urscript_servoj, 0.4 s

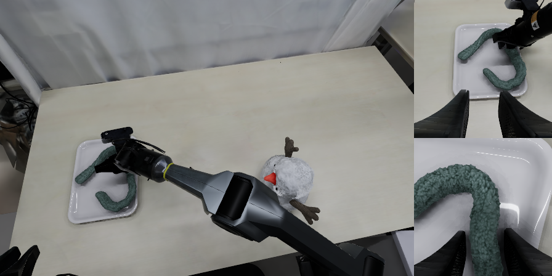R joints 55 154 -132 -6 44 44, 377 202 24, 35 36 -87, 29 -92 -27, 32. L joints -10 14 -30 4 61 -5, 129 296 247, 76 -5 -65, -8 -100 -2, 25. Camera 86 -16 668, 46 -7 -88, -15 -99 0
servoj([0.9605, 2.6843, -2.3088, -0.1034, 0.7616, 0.7744]) # right
rq_move(172) # right
servoj([-0.1785, 0.2442, -0.5220, 0.0667, 1.0684, -0.0884]) # left
rq_move(190) # left

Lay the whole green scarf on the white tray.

servoj([0.9498, 2.4369, -2.0865, -0.1086, 0.7728, 0.7437]) # right
rq_move(188) # left
